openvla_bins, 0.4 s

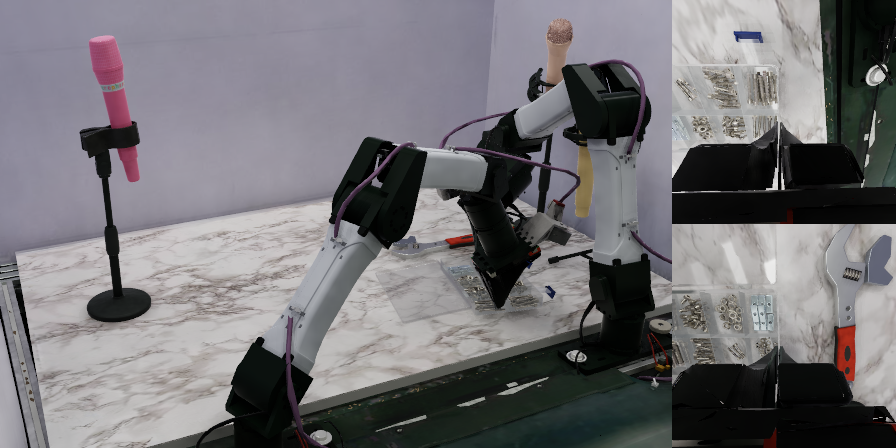R 277 52 1504, -52 83 21, -20 -36 91, 2. L 282 127 1322, 44 80 41, 19 36 -91, 2. Camera 671, 0 -92 -39

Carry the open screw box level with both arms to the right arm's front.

128 134 131 128 128 127 0 128 137 131 128 128 128 0
